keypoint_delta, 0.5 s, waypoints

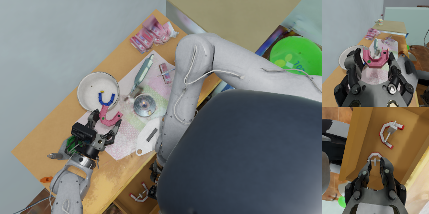R -6 1029 -76, -18 87 -46, -93 0 36, 23. L -173 833 136, 42 12 90, 91 -2 -42, 70. Camera 1087, 0 98 20, 100 0 0

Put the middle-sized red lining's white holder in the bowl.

R501507499477499508521499491 L500500500463500517537499483
